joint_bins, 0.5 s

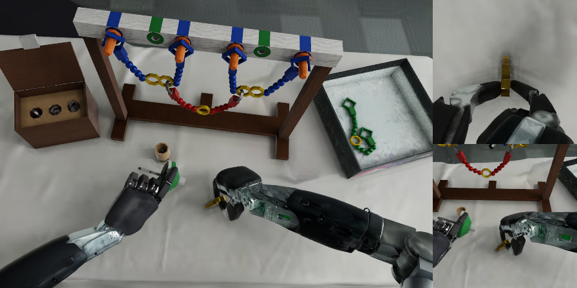R joints -66 -39 71 -90 11 40 33, 343 -57 17, -8 20 -98, 92 40 0, 9, tips 9 22 126, 9 65 142, -2 35 87, -18 32 83, -36 29 82. L joints -35 35 -51 -95 -80 30 22, 375 57 96, 82 -54 -19, -4 -38 93, 68, tips -7 -7 124, -8 86 144, 4 33 85, 21 31 80, 37 31 78. Camera 154 1 757, 40 -7 -91, -1 -100 7

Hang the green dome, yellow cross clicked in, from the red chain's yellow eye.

131 119 118 120 117 129 130 0 128 128 128 128 128 128 128 128 128 128 128 128 128 128 128 128 128 128 128 128 128 128 120 128 128 128 128 128 128 128 128 128 128 128 128 128 128 128
